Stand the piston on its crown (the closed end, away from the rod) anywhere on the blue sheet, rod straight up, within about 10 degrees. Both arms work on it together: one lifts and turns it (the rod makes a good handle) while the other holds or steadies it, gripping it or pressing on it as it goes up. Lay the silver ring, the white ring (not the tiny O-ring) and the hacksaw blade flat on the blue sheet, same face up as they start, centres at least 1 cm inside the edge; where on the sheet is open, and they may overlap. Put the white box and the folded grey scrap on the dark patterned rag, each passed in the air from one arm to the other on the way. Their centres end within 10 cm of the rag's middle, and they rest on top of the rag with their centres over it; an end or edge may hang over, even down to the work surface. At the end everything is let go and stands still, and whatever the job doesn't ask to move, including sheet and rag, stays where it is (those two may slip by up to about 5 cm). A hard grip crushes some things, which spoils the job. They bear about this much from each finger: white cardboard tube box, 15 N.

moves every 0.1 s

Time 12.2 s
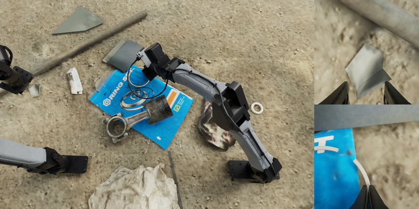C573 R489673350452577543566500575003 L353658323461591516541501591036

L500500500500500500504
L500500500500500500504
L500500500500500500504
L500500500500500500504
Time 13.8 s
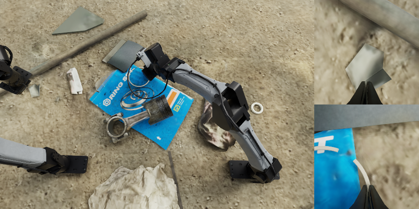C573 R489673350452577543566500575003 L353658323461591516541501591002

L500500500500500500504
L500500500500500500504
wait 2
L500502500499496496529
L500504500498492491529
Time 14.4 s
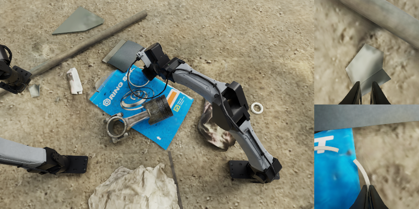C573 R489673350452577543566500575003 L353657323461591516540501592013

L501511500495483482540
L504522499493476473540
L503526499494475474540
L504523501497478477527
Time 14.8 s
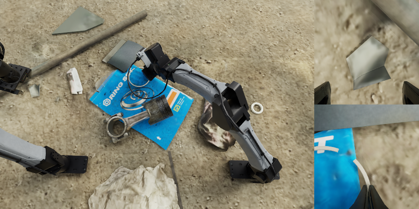C573 R489673350452577543566500575003 L353658323477597503523503597074

L505516502499486485513
L505513500500491490500
L505512498499495493500
L504512496498497494500
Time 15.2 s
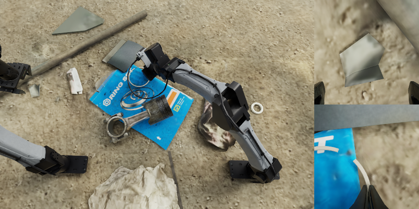C573 R489673350452577543566500575003 L353659325485599503513499599087

L504512495497498494500
L503512495497498495500
L502511496498498496500
L501507498499499497500
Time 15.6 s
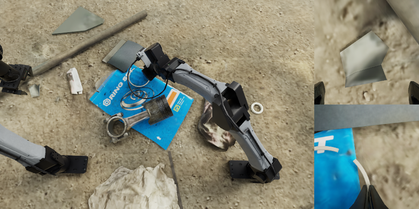C573 R489673350452577543566500575003 L354661325488599501511500599087

L501503498
L501502498
hold
hold
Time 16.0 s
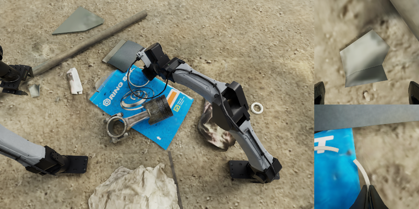C573 R489673350452577543566500575003 L354662324490599501511500599087

hold
L500507498
L500514497499499500500
L501527494
L501539492498497500500
L502540489497497499500
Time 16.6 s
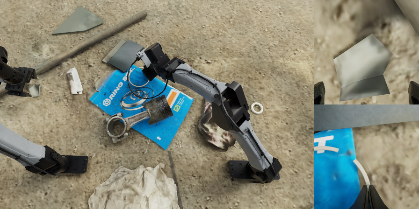C573 R489673350452577543566500575003 L353669324489599502510499600087

L503535488496498498500
L503524490497499499500
L503517492497499499500
L503510494
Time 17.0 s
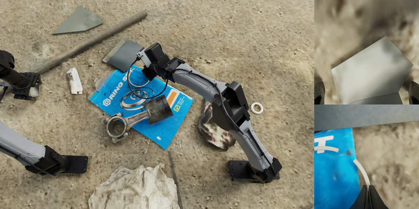C573 R489673350452577543566500575003 L354676323491600499509501600087

L502508495
L502508495
L502508495
L502508495
L502508495
L502508495
L502508495
L502508495498500500495
L502508495498500500495
L502508494498500499492
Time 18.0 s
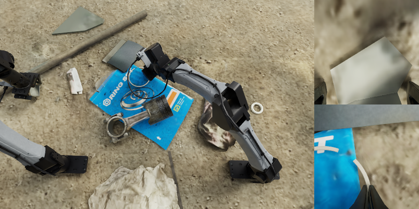C573 R489673350452577543567500575003 L354676323491600500508501600081

L502508494498500499492
L502508493497500499492
L502508492497500499492
L502508493497500499492
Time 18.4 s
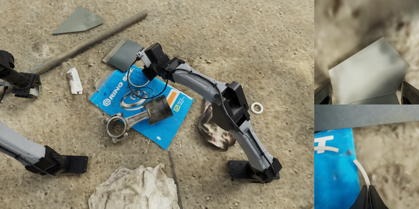C573 R489673350452577543567500575003 L354676323490600501508500600070

L503507493497500499492
L503507493497500499492
L503507493497500499492
L503507493497500499492
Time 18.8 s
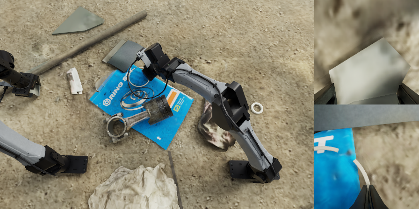C573 R489673350452577543567500575003 L354676323490600501508500600061

L503507493497500499492
L503508493497500499495
L502507493497500499495
L502503494497500500506
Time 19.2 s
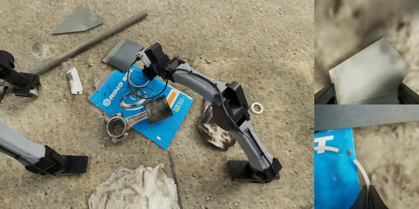C573 R489673350452577543567500575003 L354676323490600501508500600061

L501499495
L501486496499500501500
L500472498
L501457499
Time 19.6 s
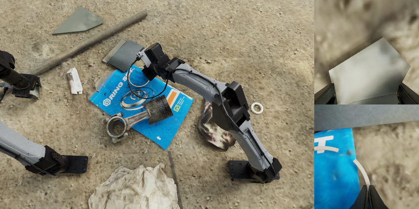C573 R489673350452577543567500575003 L355676321492600497508504600061

L498443506503500503500
L493441515508500506500
L491442520511500507500
L492454517510500507500
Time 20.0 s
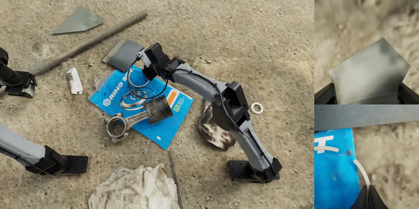C573 R489673350452577543567500575003 L356667319495600492508508599061

L493464514509500506500
L494470512508500506500
L494470512508501506500
L494470512508501506500
L494470511508501506500
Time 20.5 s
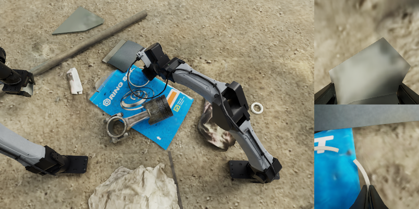C573 R489673350452577543567500575003 L355664320493600494507506600061

L495473510507500505500
L497482507505500503500
L499494503
hold
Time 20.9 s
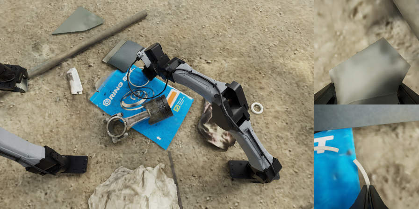C573 R489673350452577543567500575003 L353658322489599500507501600061

L501502500
L501502500
L501502500
L501502500
L501502500
L501502500
L501502500
L501502500
L501502500
L501502500
L501502499
hold
L501502499
L501502499
L501502499
R500500500500500500520 L511500501501505500500
R500500500500500500520 L521499503502510501500
R501494498500500500511 L544495506505522502500
R498489493 L558486512510531503500
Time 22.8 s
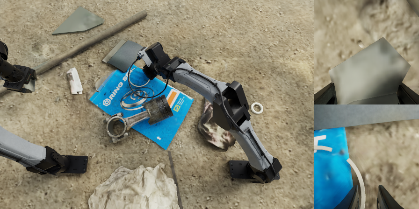C573 R490673352454577544568499573022 L360660323489599501515501599061

R504475490498499504500 L571480514512538503500
R510460487496499507500 L575480515512541503500
R518441487491501518510 L577484513511543504500
R523423491488504528510 L577486512511543504500
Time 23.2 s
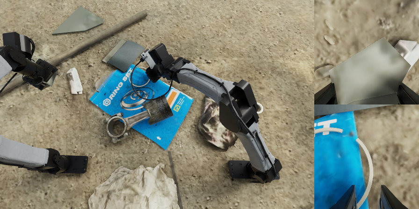C573 R494670345450579537567508573029 L389654329490597521560488580061

R530407498485508538514 L577486512512543505500
R538401503482511543510 L576486512512543505500
R538407498479510544508 L576486511513543506500
R534416491477507543500 L576486511513543506500
